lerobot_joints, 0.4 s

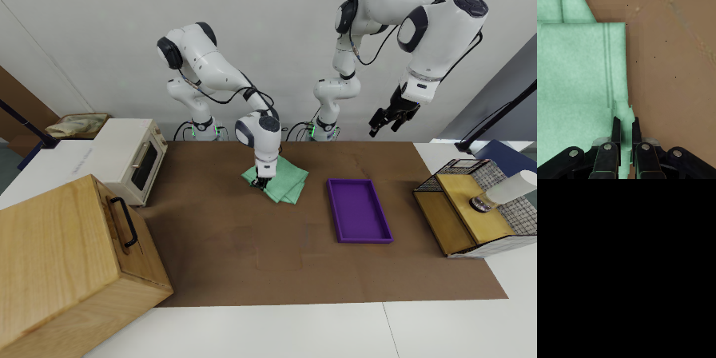R joints 17 24 19 -104 -14 126 -2, 533 -18 50, 8 -5 -100, 73 -68 9, 11. L joints 1 -7 -4 -98 -2 88 -18, 509 387 354, -2 -1 -100, 32 -95 0, 89. Camera 1017 -31 799, -58 4 -82, 2 100 4
{"right_j1.pos": 17.1, "right_j2.pos": 23.6, "right_j3.pos": 19.4, "right_j4.pos": -104.2, "right_j5.pos": -13.8, "right_j6.pos": 125.5, "right_j7.pos": -1.6, "right_grip.pos": 13, "left_j1.pos": 1.2, "left_j2.pos": -6.5, "left_j3.pos": -4.4, "left_j4.pos": -97.5, "left_j5.pos": -2.0, "left_j6.pos": 88.5, "left_j7.pos": -17.9, "left_grip.pos": 100}

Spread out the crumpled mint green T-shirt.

{"right_j1.pos": 19.8, "right_j2.pos": 17.3, "right_j3.pos": 21.8, "right_j4.pos": -97.9, "right_j5.pos": -11.9, "right_j6.pos": 112.1, "right_j7.pos": 0.6, "right_grip.pos": 0, "left_j1.pos": 1.2, "left_j2.pos": -6.5, "left_j3.pos": -4.4, "left_j4.pos": -97.5, "left_j5.pos": -2.0, "left_j6.pos": 88.5, "left_j7.pos": -17.9, "left_grip.pos": 100}
